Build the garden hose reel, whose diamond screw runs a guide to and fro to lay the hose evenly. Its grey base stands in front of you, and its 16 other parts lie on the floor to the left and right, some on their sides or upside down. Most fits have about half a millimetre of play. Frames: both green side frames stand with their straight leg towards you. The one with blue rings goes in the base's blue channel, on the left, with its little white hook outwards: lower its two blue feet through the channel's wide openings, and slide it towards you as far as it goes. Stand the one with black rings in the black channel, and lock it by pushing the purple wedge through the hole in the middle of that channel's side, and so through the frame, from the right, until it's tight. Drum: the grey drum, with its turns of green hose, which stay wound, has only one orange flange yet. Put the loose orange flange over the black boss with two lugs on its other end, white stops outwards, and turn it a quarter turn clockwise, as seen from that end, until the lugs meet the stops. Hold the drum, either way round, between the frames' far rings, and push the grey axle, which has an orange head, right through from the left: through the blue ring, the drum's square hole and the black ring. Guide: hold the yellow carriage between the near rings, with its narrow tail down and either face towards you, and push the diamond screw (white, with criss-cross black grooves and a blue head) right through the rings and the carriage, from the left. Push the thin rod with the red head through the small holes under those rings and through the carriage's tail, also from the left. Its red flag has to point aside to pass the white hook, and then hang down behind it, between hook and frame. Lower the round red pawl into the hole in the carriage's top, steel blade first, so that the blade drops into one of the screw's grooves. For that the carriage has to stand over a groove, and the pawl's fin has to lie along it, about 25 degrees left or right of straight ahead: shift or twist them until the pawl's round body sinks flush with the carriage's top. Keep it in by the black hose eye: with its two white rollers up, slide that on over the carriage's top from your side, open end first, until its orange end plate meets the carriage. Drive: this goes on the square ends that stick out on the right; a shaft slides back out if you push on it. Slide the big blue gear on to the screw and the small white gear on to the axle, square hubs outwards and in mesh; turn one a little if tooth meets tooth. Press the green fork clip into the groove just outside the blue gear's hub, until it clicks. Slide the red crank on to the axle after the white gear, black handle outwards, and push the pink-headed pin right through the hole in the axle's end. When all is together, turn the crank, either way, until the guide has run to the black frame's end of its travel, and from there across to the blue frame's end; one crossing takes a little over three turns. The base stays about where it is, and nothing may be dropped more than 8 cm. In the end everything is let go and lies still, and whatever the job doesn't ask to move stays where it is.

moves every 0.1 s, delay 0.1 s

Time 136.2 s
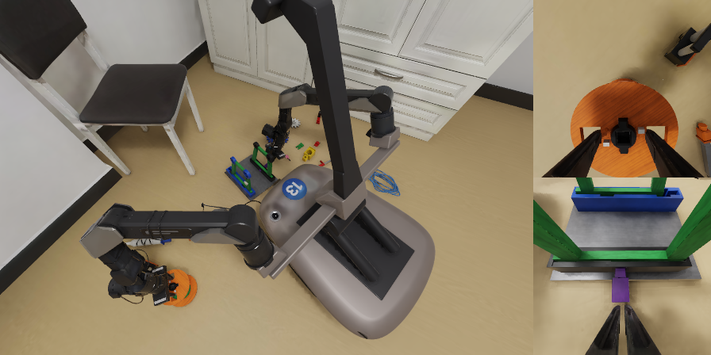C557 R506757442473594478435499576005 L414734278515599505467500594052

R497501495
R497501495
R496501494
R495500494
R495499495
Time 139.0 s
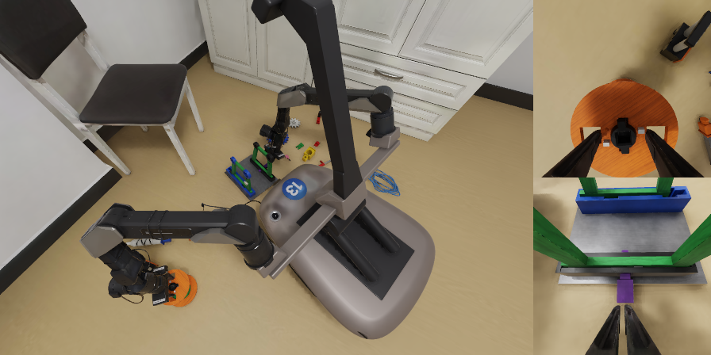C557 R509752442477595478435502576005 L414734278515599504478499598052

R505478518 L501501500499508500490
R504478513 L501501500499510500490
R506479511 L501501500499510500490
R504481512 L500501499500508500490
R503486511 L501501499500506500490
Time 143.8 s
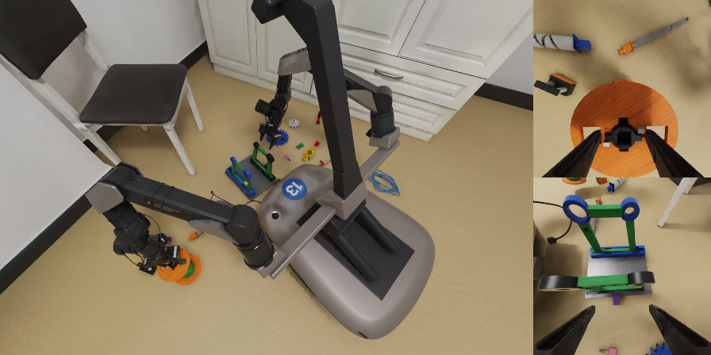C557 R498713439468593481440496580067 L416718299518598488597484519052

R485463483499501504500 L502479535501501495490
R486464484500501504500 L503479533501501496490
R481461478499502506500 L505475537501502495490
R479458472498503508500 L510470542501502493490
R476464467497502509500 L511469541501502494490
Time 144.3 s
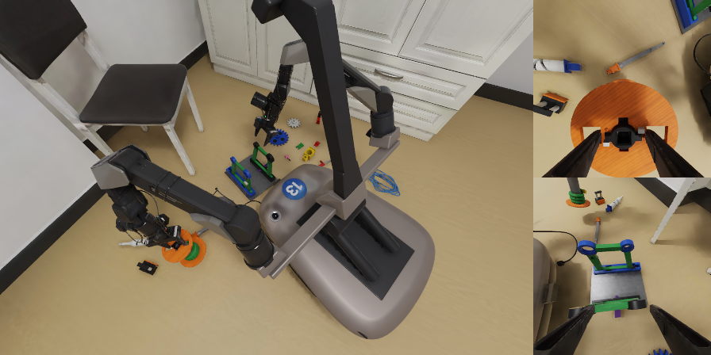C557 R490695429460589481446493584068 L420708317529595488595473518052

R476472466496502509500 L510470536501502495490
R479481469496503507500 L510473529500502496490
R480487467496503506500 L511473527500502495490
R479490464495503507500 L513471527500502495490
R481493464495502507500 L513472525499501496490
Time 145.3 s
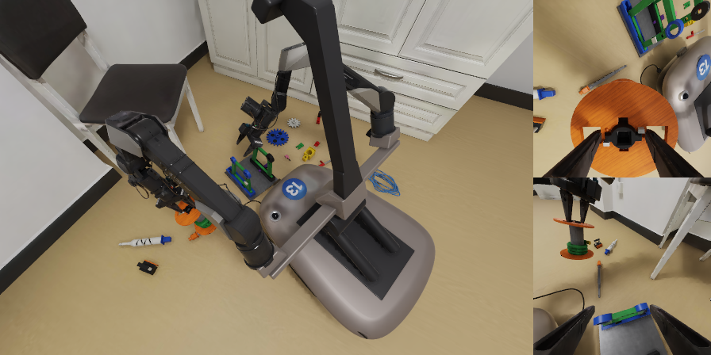C557 R472683403438575475458496591068 L432686339544589484590459515052

R489494460494502505500 L517468517499502496490
R490493460493502505500 L517468515499502496490
R491491458492502505500 L517469513499502496490
R493492460493502505500 L516470511499502496490
R495491459492501505500 L513475508499502497490
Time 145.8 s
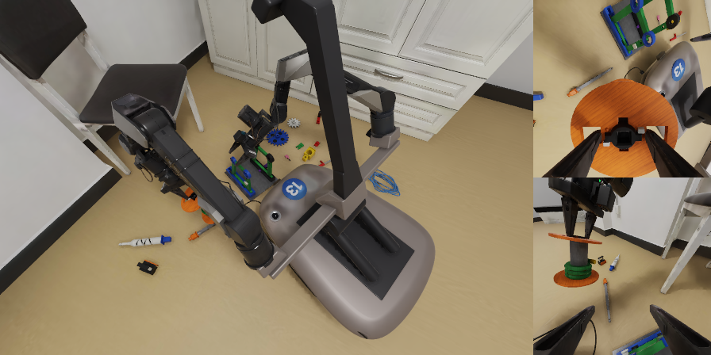C557 R466678386430565471464504593068 L440673346549585481587453514052

R496491457491501505500 L511479506
R496490459492501505500 L510483504499501498490
R498490458492501505500 L507487502
R500489458491502504500 L504492500
R501489459491501504500 L502495499
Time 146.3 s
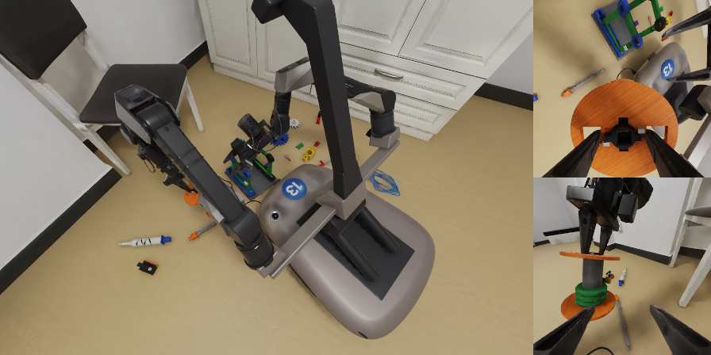C557 R464672370423554466468515594068 L442668348550584479586451513052

R502490463492500503500 L502495499
R502493468493500503500 L502495499
R502495474495500502500 L503495499
R502497478496500501500 L502497500
R502497481496500501500 L501498500
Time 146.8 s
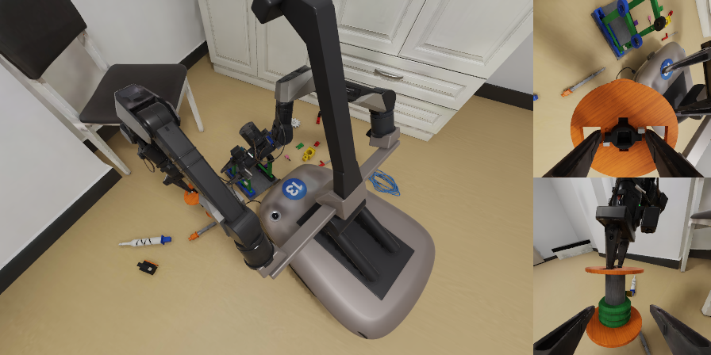C557 R463668358420546461469523592068 L443667348550584479586451513052

R501498487
R499503492
R497505495
R495506495
R496508496
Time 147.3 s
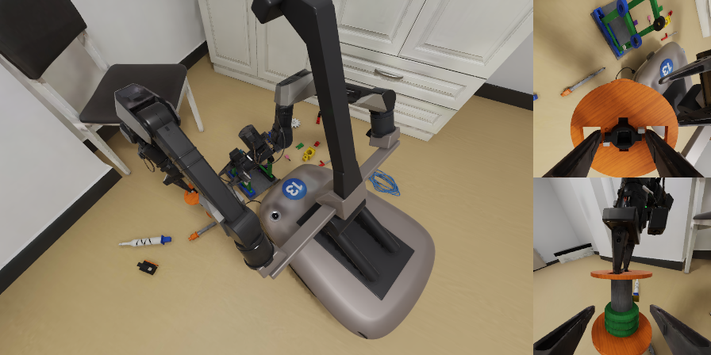C557 R461667355419544461469525592068 L443667348551584479586451513052

R496509496
R497508496
R499505496
R501504497
R502503498
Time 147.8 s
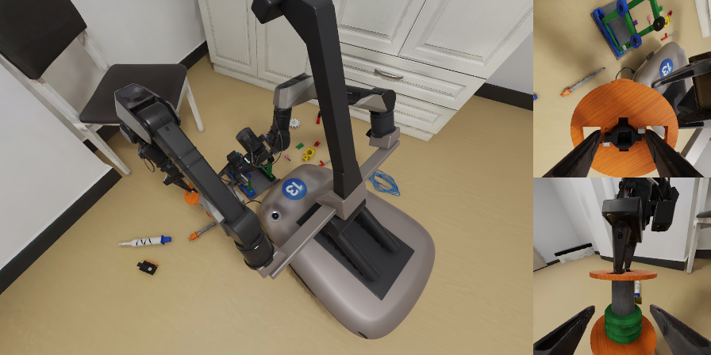C557 R460668354419544460468525591068 L443667348551584479586451513052

R502503498
R501503498
R501502498
R501502499
hold
hold
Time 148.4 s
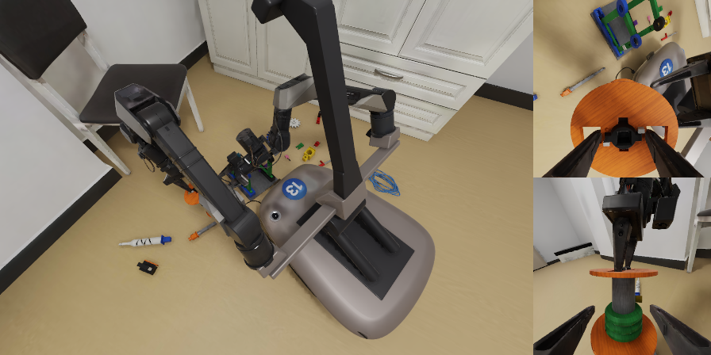C557 R460669353420544460468525591068 L443667348551584479586451513052

hold
R492504497500502500500
R485510493
R481514490
R482516490501501499500
R489513494
R491511496
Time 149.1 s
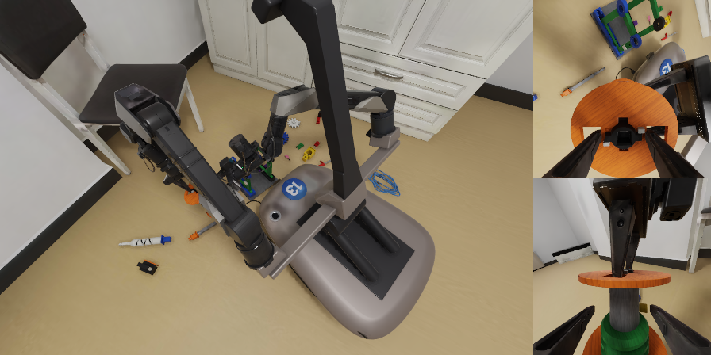C557 R453673349419543462470525592068 L443667348551584479586451513052

R490509497
R489509497
R491508498
R495507499500501500500
R496506499
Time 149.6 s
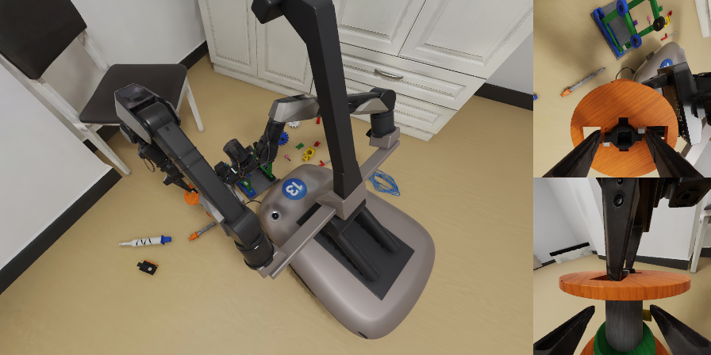C557 R449676348419544462470525592068 L443667348551584479586451513052

R495505498
R494504498
R495504499
R496505499
R498504500500500500460
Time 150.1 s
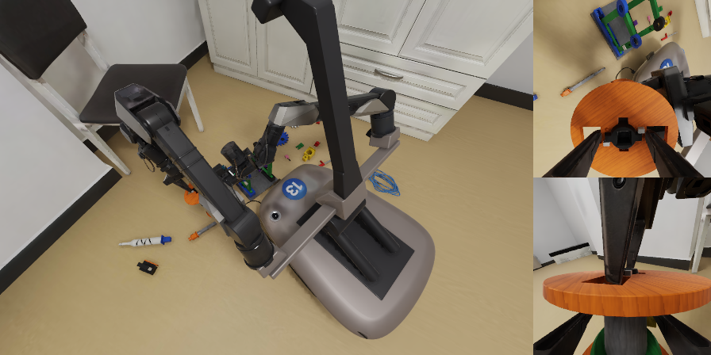C557 R447677346419544462470525592068 L443667348551584479586451513052

R499503501500500500460
R499502502500500500460
R499501501500500500460
R500501501500500500460
R500501501500500500460
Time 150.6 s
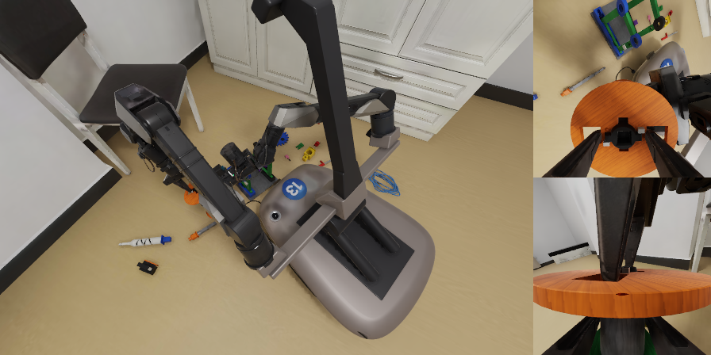C557 R446677346418544462471525592046 L443667348551584479586451513052

hold
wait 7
L500500500500500500514
L500500500500500500512
L500500500500500500510
R499496499 L498501499
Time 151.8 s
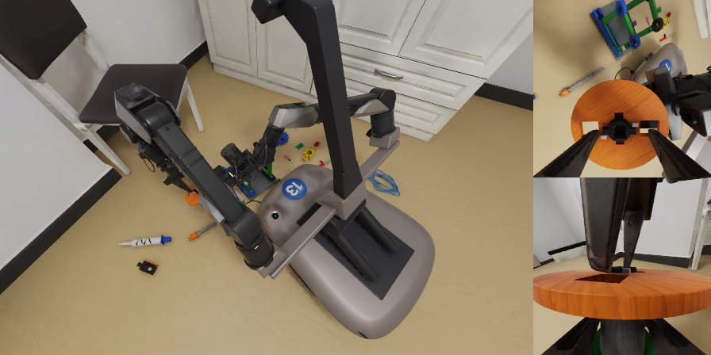C557 R448682348420547463471524593046 L443666348551583479586450513062

R496491500 L498501499
R496489498 L499501499
R497490498 L493492502
R498493498 L487482504
R499496499 L489486504
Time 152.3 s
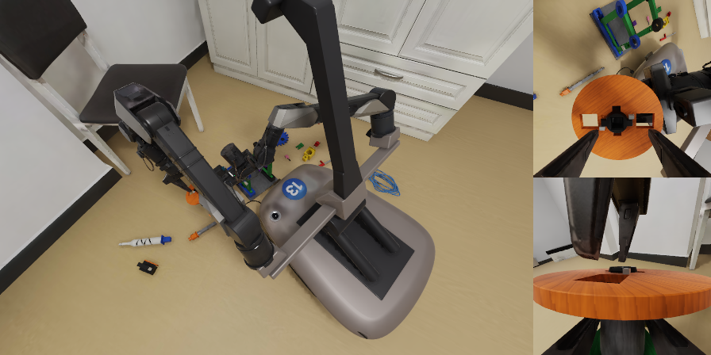C557 R447680348419545463471524593046 L442663349551583479586450513062

L495495500
hold
hold
hold
hold
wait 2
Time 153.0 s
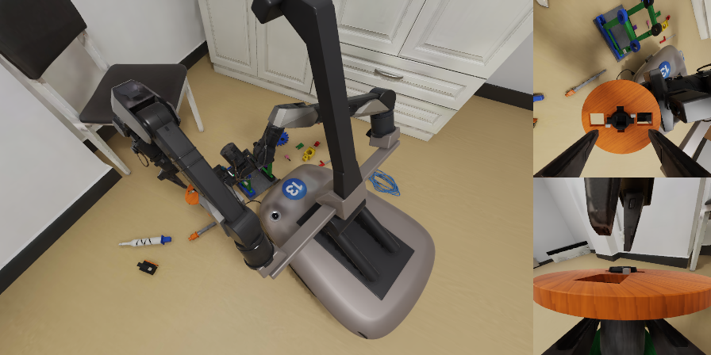C557 R446680348419545463471525593046 L440662349550584479587452513062

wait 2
R500499501498502498490 L495492502
R500498501496503496490 L490485504
R500501508495506493490 L482489506505503500500
R499504514493508491490 L479495505510507500500
R498506520492510490490 L478505502512508501482
R498509525492511489490 L479511501513509501482
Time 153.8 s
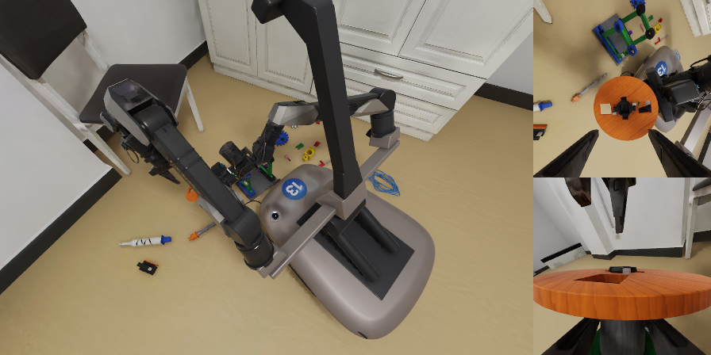C557 R447680350421551466485538591046 L433658350549585484587450499056

R498510526492511489490 L479514501514510502489
R499510527492512489490 L478514500514511503500
R499510527492512489490 L478516499513511503500
R500510527492512489490 L477518498513511503500
R500508525493512490490 L478527498511510503500
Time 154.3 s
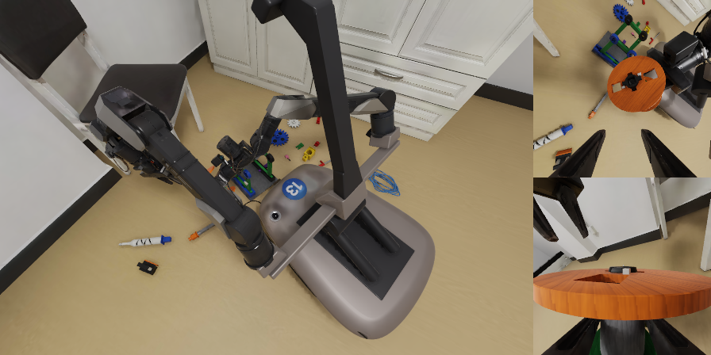C557 R447685362426562473515554583046 L421666350543590497585459466045

R501507523494511491490 L480533497509509503500
R501506518496508493490 L486530498507507502500
R502506518497508493490 L489531497505505501500
R502507518496509493490 L490535497505505501500
R502506518495509493490 L490538497505505501500
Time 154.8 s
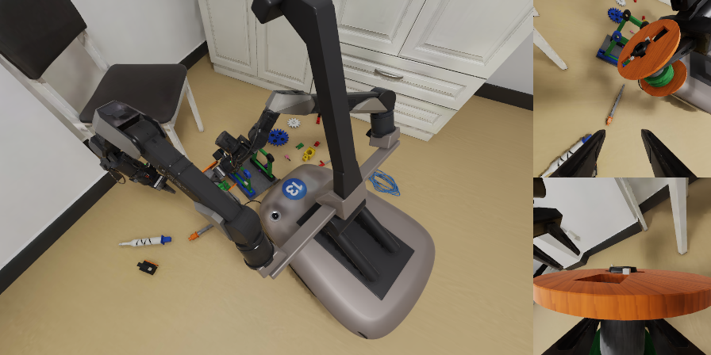C557 R448687369431568478534558574046 L414680350537593503581469451045

R502506519495510493490 L493540495504504501500
R503507520496510493490 L494540495504504501500
R503506519496509493490 L496539495504504501500
R504506519496509493490 L497539494504504501500
R504506520496510494490 L499540493504505501500
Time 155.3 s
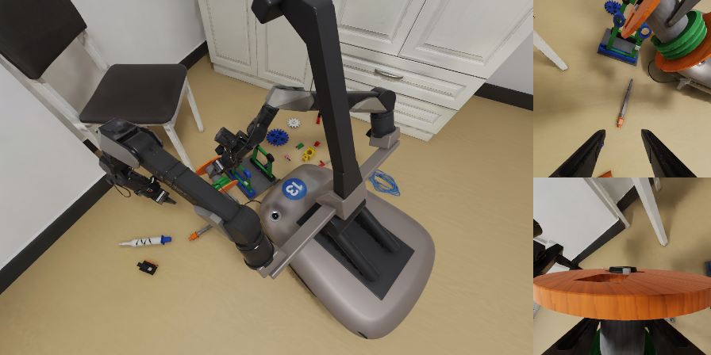C557 R449689376435574482551560562046 L410698348533594507578477442045

R504506520497510494490 L499540492503505501500
R505506520497510493490 L501540491503504500500
R505506519496511493490 L502541491504504501500
R504505519496511494490 L502540491504505501500
R505505519497510494490 L505540489504505501500
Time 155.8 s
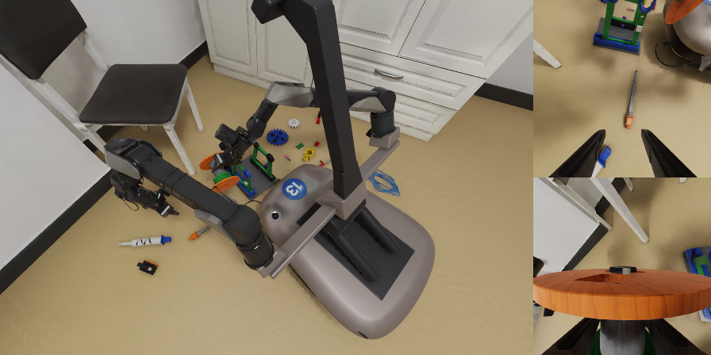C557 R451691383440579487566559548046 L409714345531595510573483434045

R506505520497510494490 L505540489504505501500
R506505519497511494490 L506539488503505501500
R506505520497511494490 L508539487503505501500
R507505520497511494490 L509539487504505502500
R507505520497511494490 L511538487504505501500
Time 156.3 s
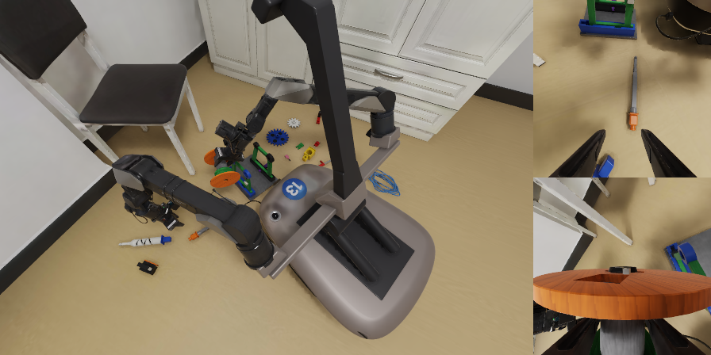C557 R454692391446584492579554529046 L410733340527595514566493425045

R508505520497511494490 L513538485504505501500
R509505521497512494490 L514538485504505502500
R508504519498511494490 L513532486503504501500
R509504521498512493490 L512528491502503500500
R510504523497515493490 L507526496
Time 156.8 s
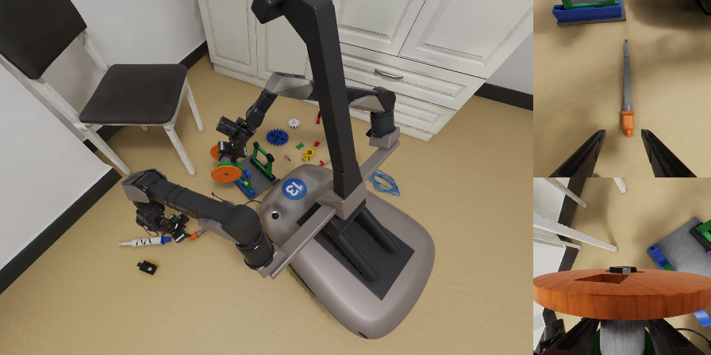C557 R457693397452588496587548511046 L415746334526595517560498420045

R511503526497517493490 L503516499
R512503527497517493490 L503508500
R514503527497517493490 L502502501
R515503527498517493490 L500501503
R515502527498517493490 L499500503
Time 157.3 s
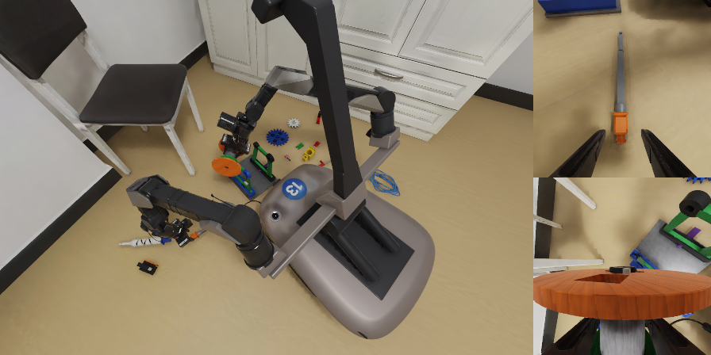C557 R463693406461592502590539481046 L416750333526595517560498420045

R515502527498517494490 L499500503
R515501526499517494490 L499500503
R517501526499518493490
R517501528500518494490
R517502532500519494490
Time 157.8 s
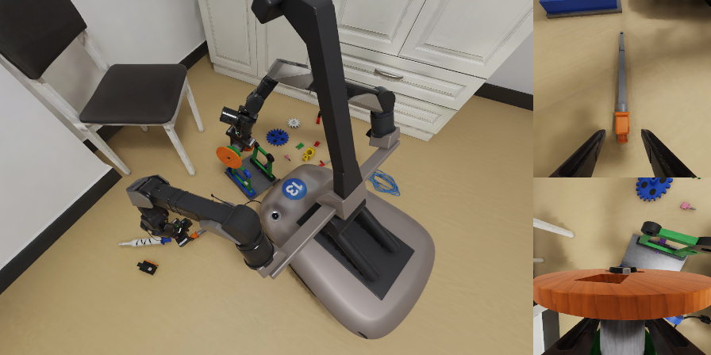C557 R469693417471595509583529452046 L415750334526595517560498420045

R518501530500519494490
R518500527501517494490
R512500518501510496490
R512501515501509497490
R513502514501510496490
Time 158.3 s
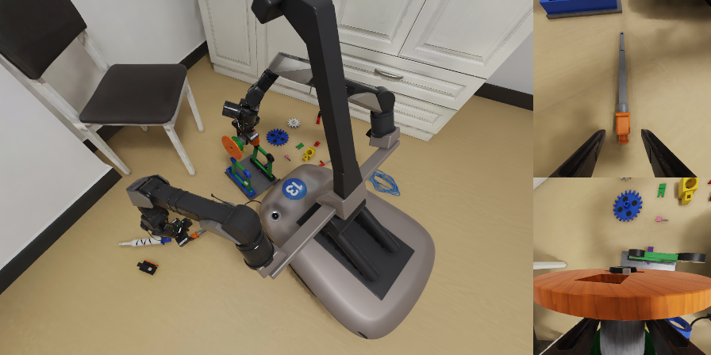C557 R474693427480597514569524432046 L415750334526595517560498420045

R513502514501509496490
R508502510501505497490
R505505507501502498490
R504509505
R504512504
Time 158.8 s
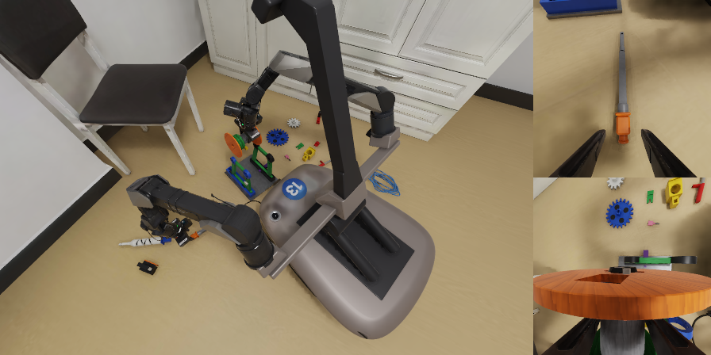C557 R476692428482597515565523427046 L415750334526595517560498420045

R505514503
R506515503
R506514502
R506511502
R506508502
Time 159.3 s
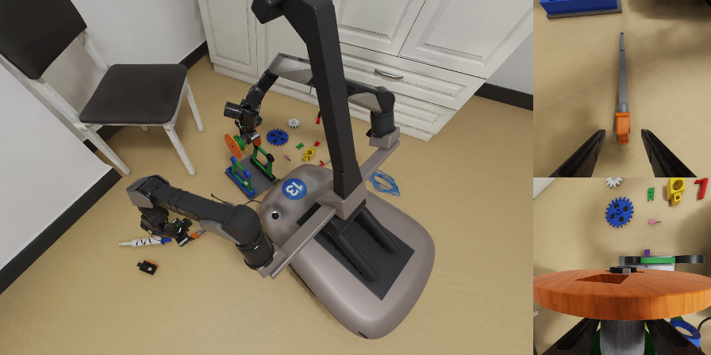C557 R476695429483597516564523427046 L415750334526595517560499420045

R505506503
R505506502
R505506503
R505505503
R504505502
R503503501
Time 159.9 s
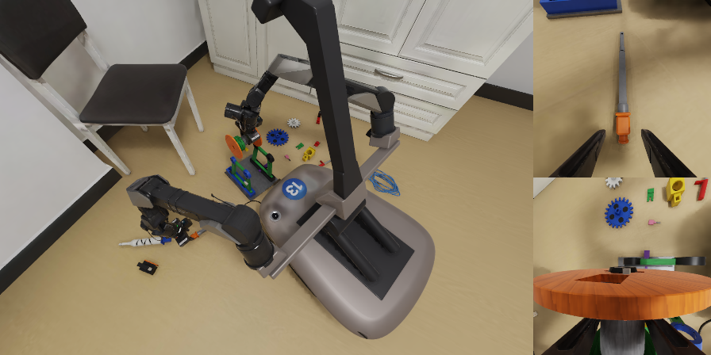C557 R477697429484597516564523427046 L415750334526595517560499420045

R501502500
hold
hold
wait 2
R499501501500502500490
R499502502
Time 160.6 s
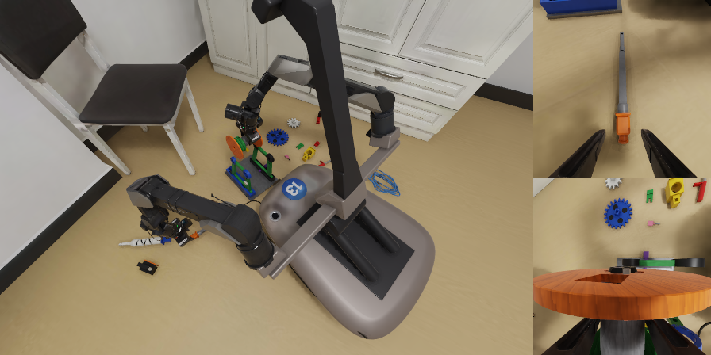C557 R477697429484598516565522427046 L415750334526595517560499420045

R499505502
R499507501
R500508499
R500508499
R500508499
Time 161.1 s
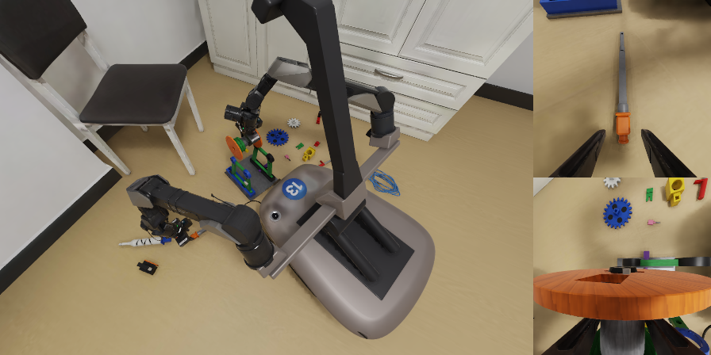C557 R477700429485597516564522426046 L415750334526595517560499420045

R500508500
R499508500
R499508500
R499507499
R499507499
